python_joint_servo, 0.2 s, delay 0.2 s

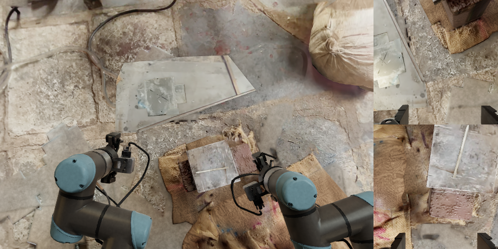R joints 103 -94 96 -96 -94 85, 440 -150 334, 8 -5 -100, 95 32 6, 88. L joints 70 -90 94 -103 -90 -97, 543 313 344, 15 -6 -99, -96 21 -16, 87. Camera 499 93 1202, 14 -1 -99, -9 -100 0
right.servo_j([1.803, -1.646, 1.676, -1.668, -1.641, 1.480])
right.gripper.move(0.088)
left.servo_j([1.225, -1.579, 1.635, -1.792, -1.578, -1.696])
left.gripper.move(0.087)

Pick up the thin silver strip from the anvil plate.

right.servo_j([1.934, -1.427, 1.650, -1.792, -1.570, 1.885])
left.servo_j([1.265, -1.337, 1.481, -1.856, -1.752, -2.242])
